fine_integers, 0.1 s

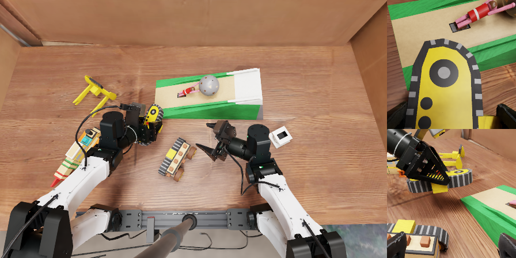R 265 -71 165, 44 85 -28, 89 -46 0, 71. L 339 117 108, 64 -52 -57, -38 -86 35, 71. Camera 53 -33 850, 33 0 -95, -1 -100 0
26525,-7058,16518,-17978,-10998,-13555,7137,33917,11711,10801,23974,-2848,10722,7061

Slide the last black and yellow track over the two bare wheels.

26926,-5486,15126,-18086,-10635,-13837,7212,34041,7815,13096,22322,-1971,9066,2893
